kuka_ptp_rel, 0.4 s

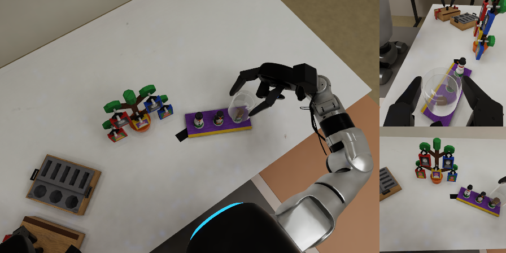R joints -10 -73 -3 23 47 -4 46, 280 -246 135, -8 87 -49, 100 10 1, 63, tips -4 61 147, -2 140 144, -47 55 75. L joints 31 82 23 -4 13 4 -1, 253 388 78, 3 20 -98, 99 -10 0, 35, tips 12 81 135, 14 133 133, 55 59 66. Camera 116 21 765, 28 -17 -95, -54 -84 -1

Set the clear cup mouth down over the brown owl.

R: PTP_REL {A1 -2.20, A2 4.28, A3 2.70, A4 4.75, A5 -3.46, A6 -4.30, A7 0.47}
R: GRIP(55.8)
L: PTP_REL {A1 -1.68, A2 0.07, A3 -2.99, A4 1.35, A5 0.20, A6 -0.29, A7 1.52}
L: GRIP(32.4)
